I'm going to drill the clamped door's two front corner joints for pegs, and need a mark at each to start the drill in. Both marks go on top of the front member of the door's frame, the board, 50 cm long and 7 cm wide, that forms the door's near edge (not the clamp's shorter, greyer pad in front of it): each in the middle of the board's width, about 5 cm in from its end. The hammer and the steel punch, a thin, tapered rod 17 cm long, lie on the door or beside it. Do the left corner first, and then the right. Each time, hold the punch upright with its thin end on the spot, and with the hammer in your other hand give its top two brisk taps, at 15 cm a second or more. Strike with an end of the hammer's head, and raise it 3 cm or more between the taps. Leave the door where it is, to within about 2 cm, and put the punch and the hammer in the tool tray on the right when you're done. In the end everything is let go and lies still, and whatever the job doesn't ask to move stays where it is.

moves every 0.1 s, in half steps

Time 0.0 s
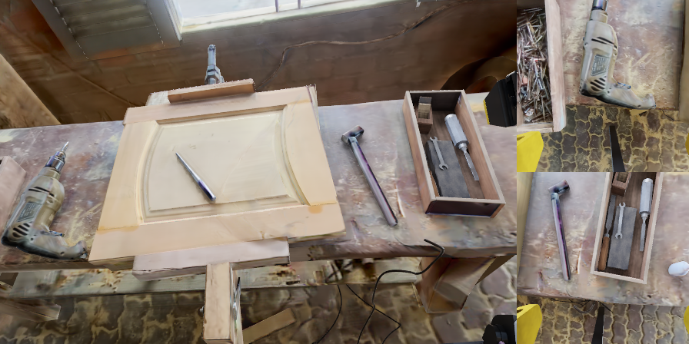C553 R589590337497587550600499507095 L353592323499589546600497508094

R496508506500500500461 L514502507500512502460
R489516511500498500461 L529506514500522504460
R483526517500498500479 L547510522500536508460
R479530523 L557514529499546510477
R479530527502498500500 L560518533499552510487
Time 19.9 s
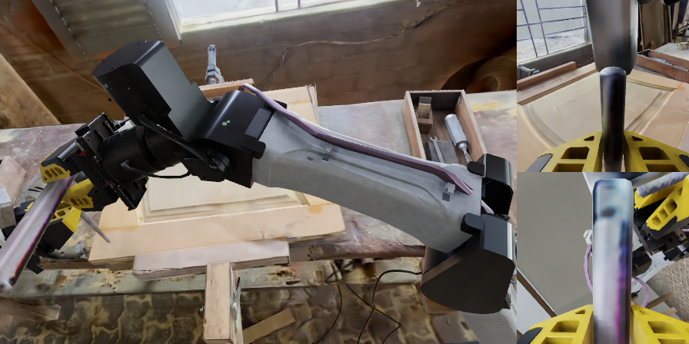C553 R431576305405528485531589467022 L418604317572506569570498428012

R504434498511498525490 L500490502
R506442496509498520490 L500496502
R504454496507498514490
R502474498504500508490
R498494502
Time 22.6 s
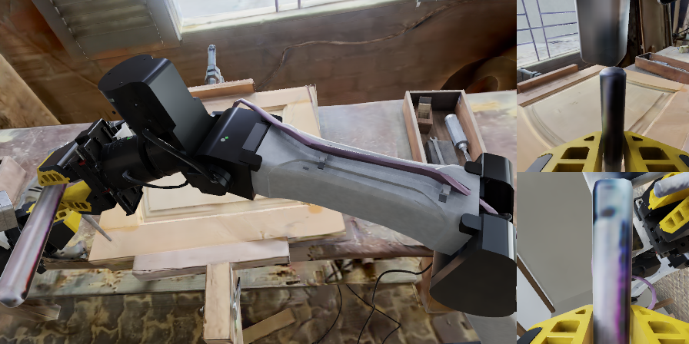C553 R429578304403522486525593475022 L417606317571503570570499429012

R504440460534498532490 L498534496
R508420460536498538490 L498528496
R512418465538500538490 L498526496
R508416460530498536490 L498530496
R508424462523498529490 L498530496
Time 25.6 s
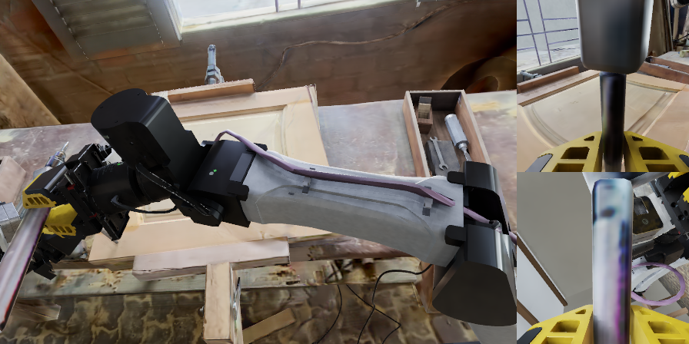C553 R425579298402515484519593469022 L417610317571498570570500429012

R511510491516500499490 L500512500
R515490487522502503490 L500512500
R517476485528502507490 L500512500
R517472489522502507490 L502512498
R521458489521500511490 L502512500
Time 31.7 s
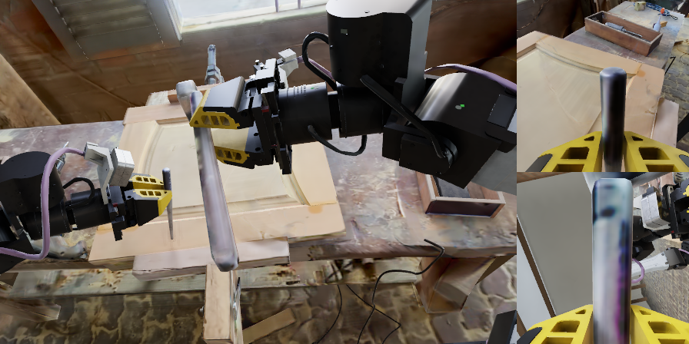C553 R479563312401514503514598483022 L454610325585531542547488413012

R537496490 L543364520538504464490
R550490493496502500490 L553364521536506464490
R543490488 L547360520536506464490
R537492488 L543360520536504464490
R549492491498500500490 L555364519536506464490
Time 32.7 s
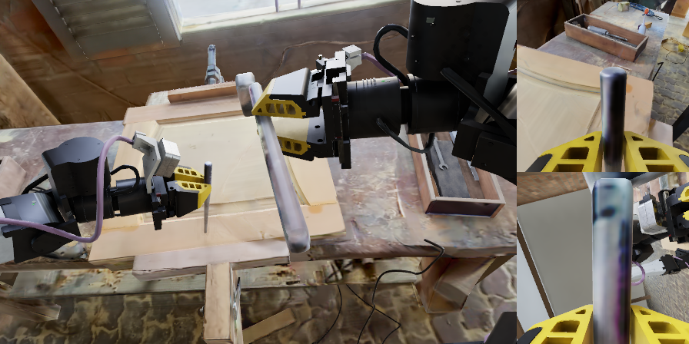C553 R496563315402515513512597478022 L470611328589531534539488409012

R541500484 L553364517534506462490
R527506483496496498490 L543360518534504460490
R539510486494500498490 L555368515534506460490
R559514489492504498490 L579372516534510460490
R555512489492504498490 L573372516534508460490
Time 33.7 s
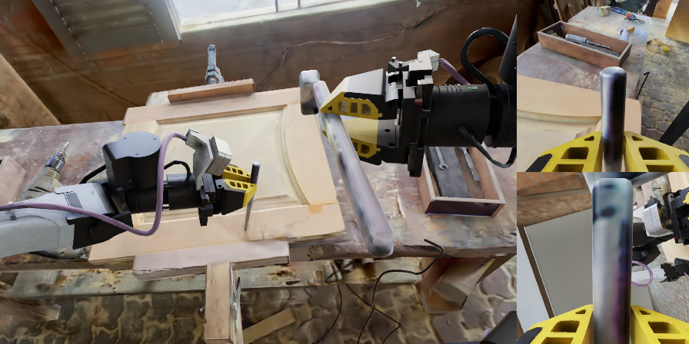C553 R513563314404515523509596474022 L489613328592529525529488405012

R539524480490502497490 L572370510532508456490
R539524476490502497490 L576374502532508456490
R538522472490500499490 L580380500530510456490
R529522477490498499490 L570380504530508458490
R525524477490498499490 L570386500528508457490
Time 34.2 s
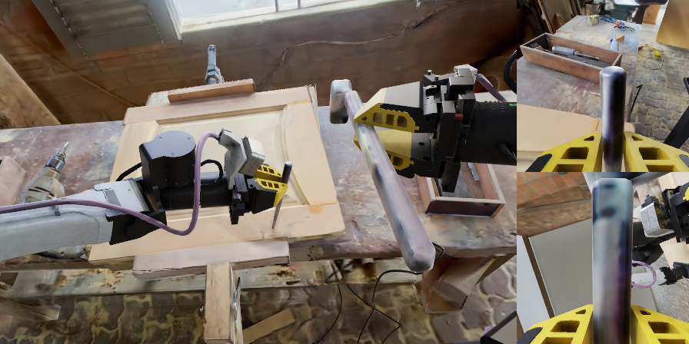C553 R522566312406515529507596472022 L503613328595524520523490403013

R517524475490494499490 L562392497526506457490
R515528475488494499490 L566394499526506457490
R513522479490494499490 L554396499526506459490
R509524480492494500490 L542406500524504461490
R505528484492494500490 L534412500522502463490
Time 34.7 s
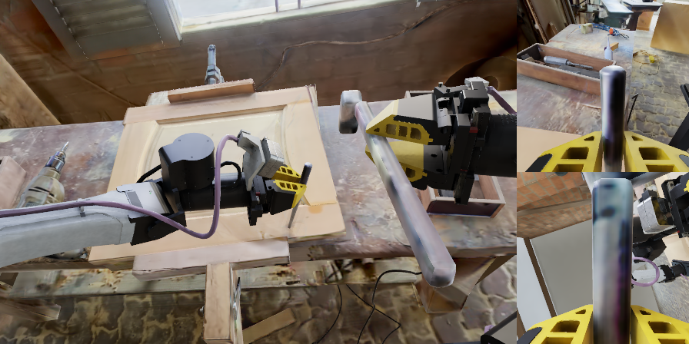C553 R524569309406516529506595469022 L510613327597520517519492402012

R503532484492494500490 L532418500522502465490
R503528486494494500490 L532422500522502465490
R503522488496494500490 L532428500520502467490
R503516488498494502490 L532432500520502469490
R503514488498494502490 L530438500518502469490
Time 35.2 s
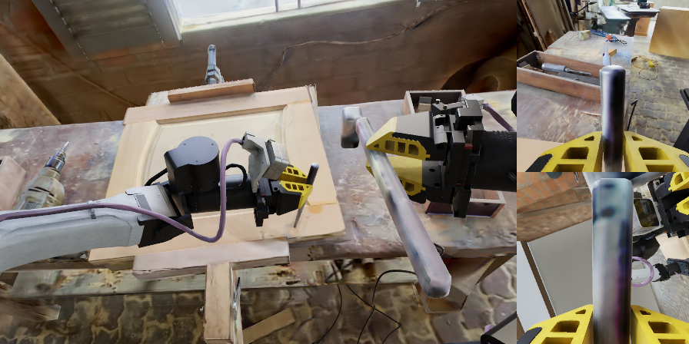C553 R525573309406518529508594467022 L512613327597516517518493402012

R503514488498492502490 L528440499518502471490
R501508490500492502490 L524440499517500473490
R501502490500492502490 L522440499515500475490
R499500490500492502490 L520440501515500475490
R499498490502494502490 L520440501515500475490
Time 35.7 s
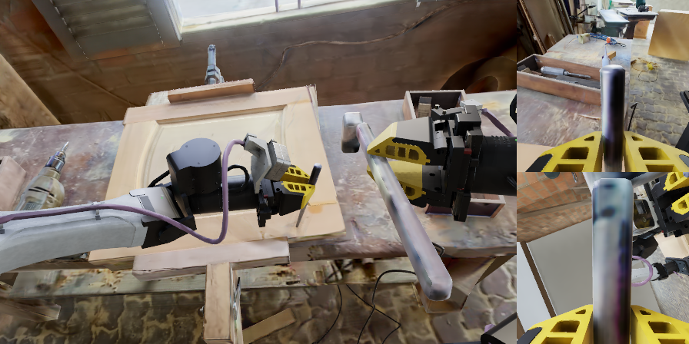C553 R525575308406518528508594465022 L514613327598514516517494402012

R499498490502494502490 L520440501515500475490
R499500490502494502490 L520440501515500475490
R498500492500494502490 L516442501515500477490
R498500494 L508442502513498479490
L504442504511498481490
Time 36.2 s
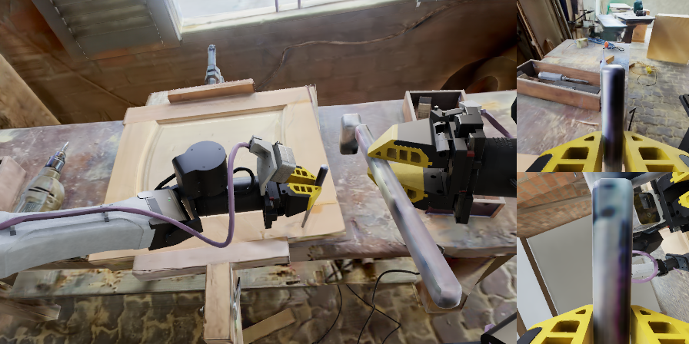C553 R525575307405517526508594466022 L516613326598511515516495401012

L500444506511498481490
L500444506511498483490
L498448506509498484490
L498458506507498488490
L496472504504500492490
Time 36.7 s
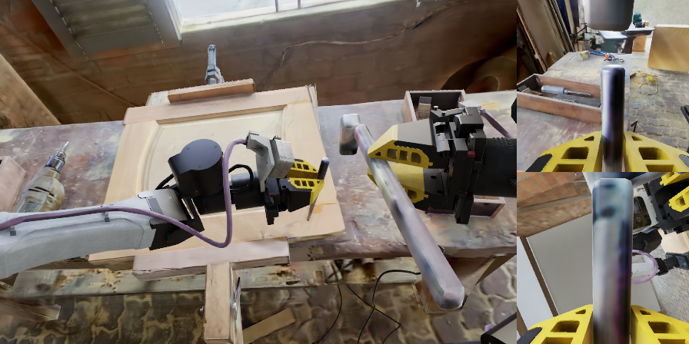C553 R525575307405517525508594466022 L517608326599504516516498401012

L496482502
L496488500
L498492498
L498492498
L498492498
L498492498
L498492498
L498494498
L498494500
L498494500
L498494498
R500498500506500500490 L498494500500500494490
R500496500510500503490 L496492500503500488490
R494494496516500503490 L496492502503500484490
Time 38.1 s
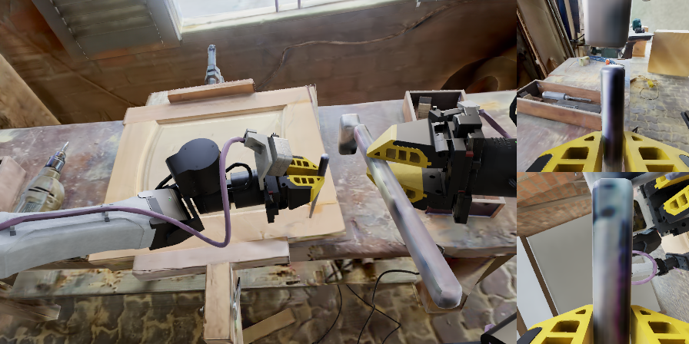C553 R525575307405517526507594467022 L517605326599500516516498401012

R490492491520500503490 L496498502503500482490
R487486487524502503490 L494528504501500484490
R483482485526502503490 L496556504501500488490
R483480487526502503490 L498578506498500494490
R484482493526504503490 L502592508
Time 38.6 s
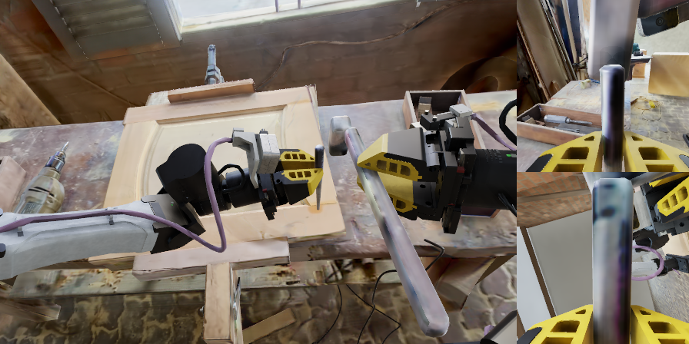C553 R522575304404513525507596475022 L516600325598486515516501401012

R486482495528506505490 L502600508494498504490
R486482495528506505490 L502598508494498506490
R486480493528506505490 L502592508494498508490
R486474493530506506490 L502586506496500508490
R488476493526508505490 L502586506493500510490
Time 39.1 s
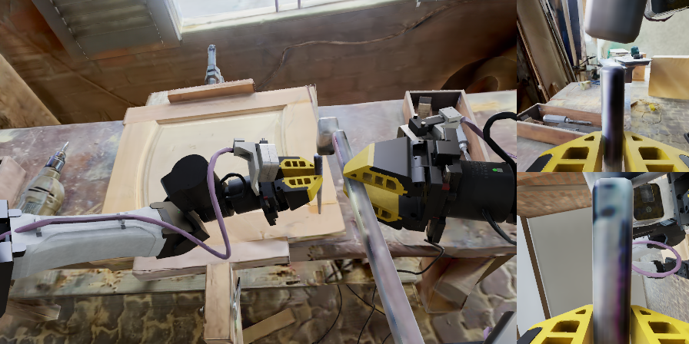C553 R517575301404511525507599484022 L516604325598484515515501401012

R488478493520508505490 L502590506493500510490
R494480500516508505490 L502592508493500512490
R500482504512508505490 L502594508493500512490
R503512516494508502490 L502592508491500512490
R501542522478506499490 L502588508491498512490
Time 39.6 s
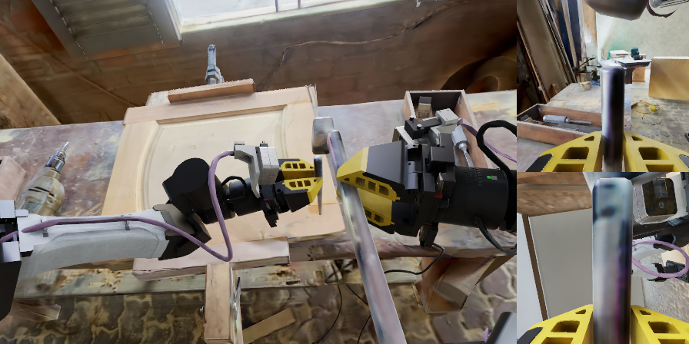C553 R516575301404510526506599486022 L516605326597483515515501401012

R499566528460504496490 L500584508491498512490
R496580532450504495490 L500582508493498512490
R494582530444500495490 L502576506493500512490
R492598532438498491490 L502558502498500508490
R496552506468496494490 L500534498
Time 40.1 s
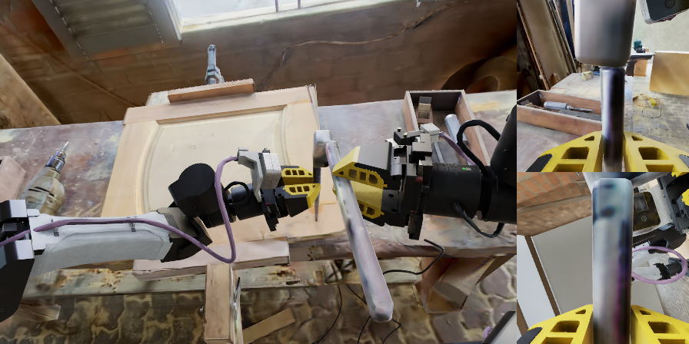C553 R516582307405513527504595468022 L516612327598488517517497401012

R497522482492498494490 L500530496
R502498466510500493490 L502530498
R504474462526500493490 L502530498500502506490
R508446464540502498490 L502530500496500506490
R509416472554504503490 L502528502494500508490
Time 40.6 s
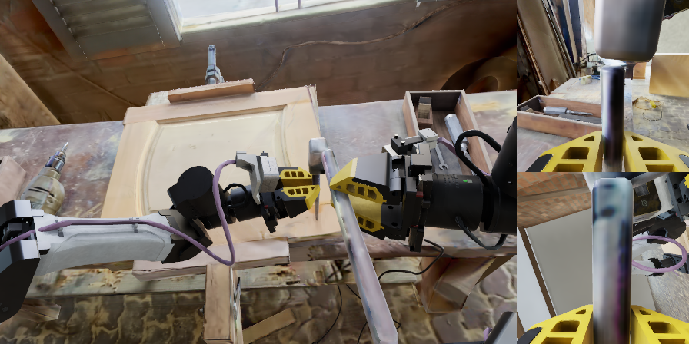C553 R515582302404514524507596475022 L515612327598485516516501401012

R513416485546506506490 L502528504494498508490
R512428495536508508490 L502528504494498508490
R512480507506508502490 L502528502494500508490
R505524516482506497490 L502528504494500508490
R501552524464504496490 L502526502494500508490
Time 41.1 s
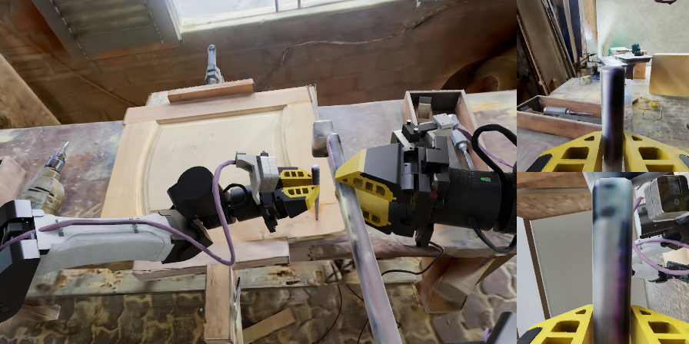C553 R516577302404510527505598483022 L515612327598485516516501401012

R498580532450502491490 L504526500494500508490
R494594532442500491490 L504526502494500508490
R493590528440496493490 L502526502494500508490
R496550500468496494490 L502526502498500508490
R497522478492496494490 L504524500498500508490
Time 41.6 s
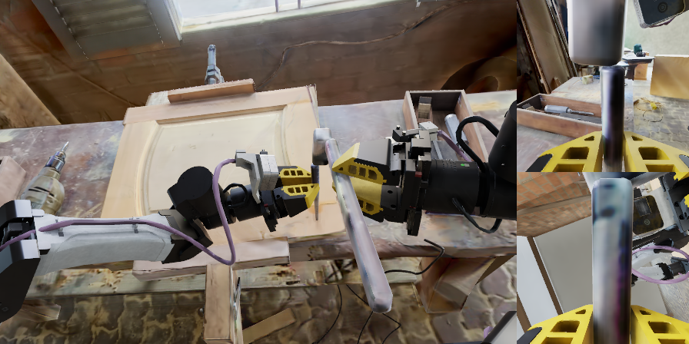C553 R516582308405513527503594467022 L515612327597485517517498401012

R499524476495498490490 L504524498500502508490
R499508472507498490490 L502522498500502508490
R503490474514500493490 L502522500500500506490
R505474474522502495490 L502522500498500506490
R507472482520502497490 L502520500498500506490
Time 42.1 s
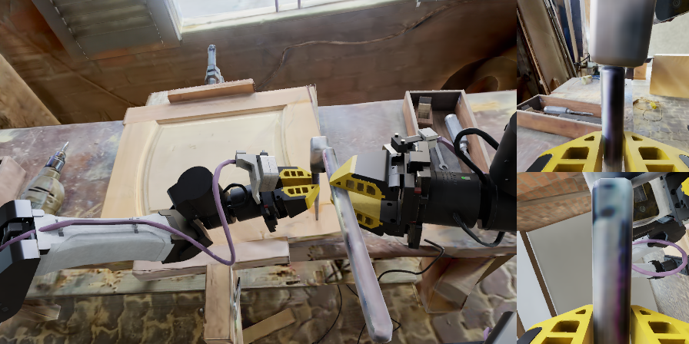C553 R515583304404514525507596471022 L515612327597485516516499401012

R509458488524504501490 L502520500498500506490
R508450492526504503490 L502520500498500506490
R509442490528504505490 L502520500498500506490
R509438488528502507490 L502520502498500506490
R511438489526502507490 L502520502498500506490
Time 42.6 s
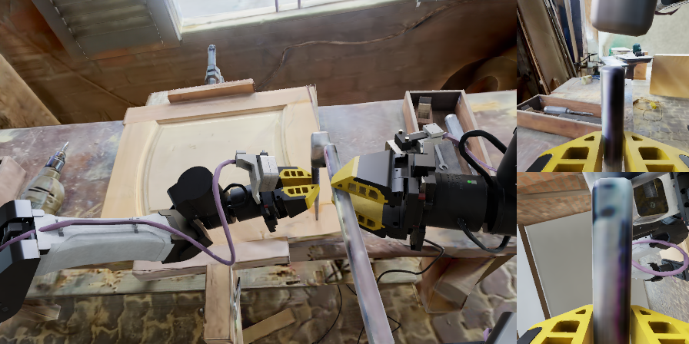C553 R515581303404513526508597479022 L515612327597485516516499401012

R509440488526502507490 L502520502498500506490
R509440488524502507490 L502522500498500506490
R509442488524502507490 L502520500498500506490
R509446490522504507490 L502520500498500506490
R508452492518504507490 L502520502498500506490
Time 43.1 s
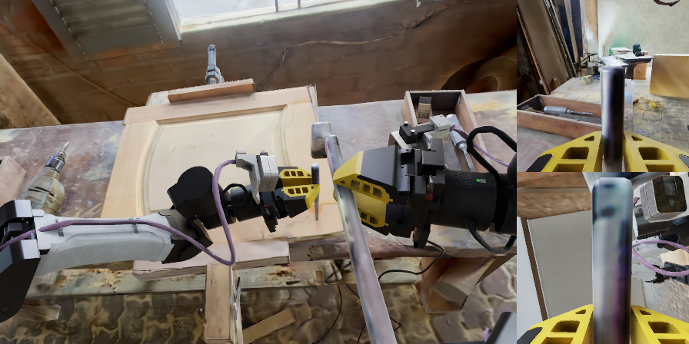C553 R515577302404510527507599486022 L515612327597485516516500401012

R508458494516504505490 L502520502498500506490
R510458497514504507490 L502520502498500506490
R510458497514504507490 L502522502498500506490
R508460494512502507490 L502522500498500506490
R508464494512502505490 L502520500498500506490
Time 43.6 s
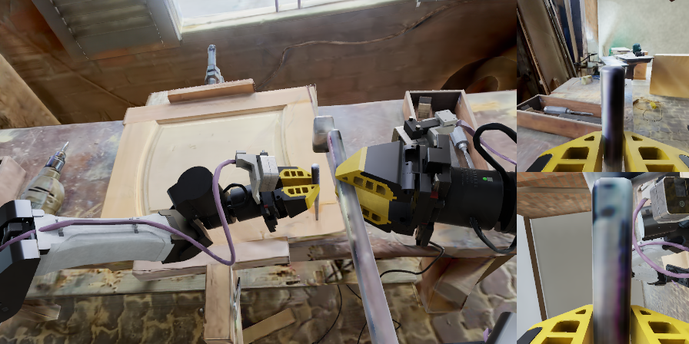C553 R516574301404508528505599489022 L515612327597485516516500401012

R504476494508500504490 L502520500498500506490
R502492498 L502522502498500506490
R498506502 L502520502498500506490
R498508504 L502520502498500506490
R498508504 L502520500498500506490
R498508504 L502520500498500506490
R496508502 L502520500498500506490
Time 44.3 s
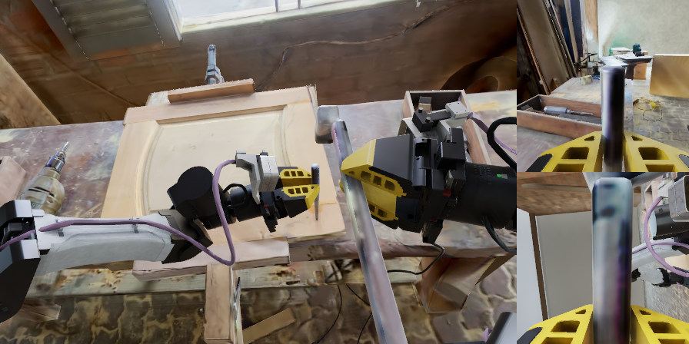C553 R517571301404505528503600493022 L515612327597485516516500401012

R496506500 L502520502498500506490
R498506500 L502520502498500506490
R500504502 L502522502498500506490
L502520500498500506490
L502520500498500506490
L502520500498500506490
L502522502498500506490
L502522502498500506490
R500504500 L502520502498500506490
L502520500498500506490
L502520500498500506490
L502520502498500506490
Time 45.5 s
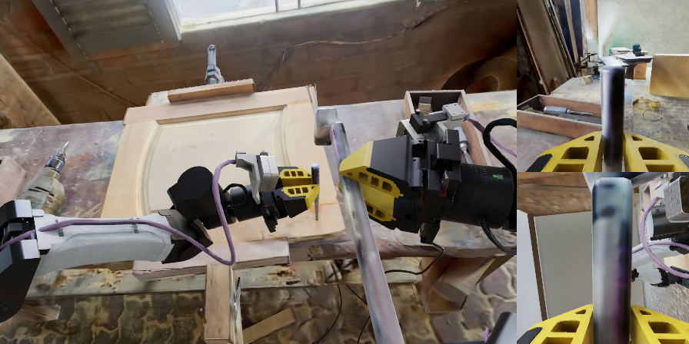C553 R516572301404506528504600492022 L515612327597485516516500401012

L502520502498500506490
L502520500498500506490
R513494513500506500490 L502492500498500506490
R527490525500512500490 L502464500498500506490
R544490546500522500490 L502436502498500506490
R555488555500526500490 L500408500498500506490
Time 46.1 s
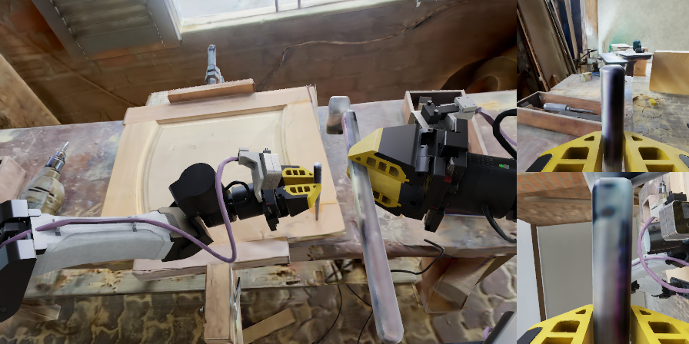C553 R521572307407506537503600492022 L516612327598489517516498401012

R559492557500528500490 L498382498
R559498555500526500490 L494358496
R536498530500514498490 L490358495507500488490
R516498507 L486358493511500481490
R501498490 L485356489515500475490
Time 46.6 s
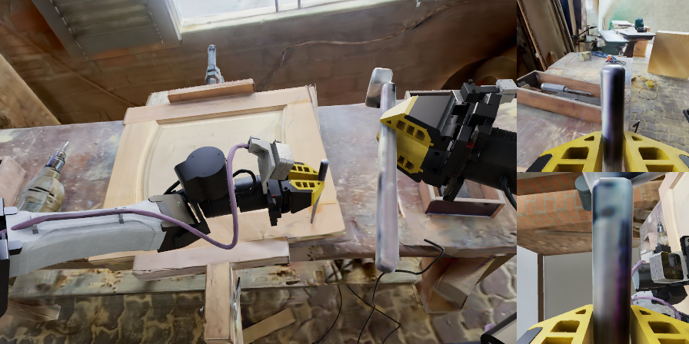C553 R530571318415505552501600491022 L517612328599502517517493402012

R497498488500494498490 L487356489515500473490
R497498490 L487356489518500471490
R499498490 L486356491518500471490
R498498492 L486356491518500471490
R511512511499502488490 L480370499521500479490
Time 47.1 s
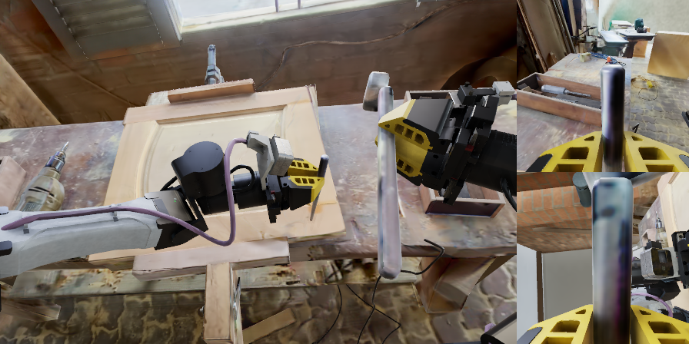C553 R530572317414507550502600490022 L517607328599501517517494402012

R522526531499506478490 L476396505522502493490
R536538548500508470490 L474442509522502509490
R541546560498512464490 L473494519517502525490
R543552558498508462490 L473528525514500533490
R539552550496504462490 L473542527514502537490
